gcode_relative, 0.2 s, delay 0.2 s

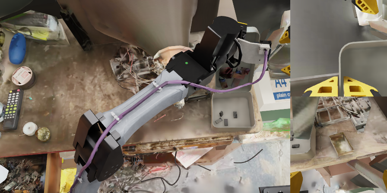R 394 -324 147, 15 78 -60, 98 -19 0, 93. L 412 -183 271, 68 -63 -38, -43 8 -90, 2. Camera -13 6 869, 40 11 -91, -5 -99 -15

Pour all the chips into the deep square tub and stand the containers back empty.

T1 G91 G1 X0.0 Y0.0 Z0.0 A0.0 B0.0 C0.0 S92.8
T2 G91 G1 X0.0 Y0.0 Z0.0 A0.0 B0.0 C0.0 S0.0
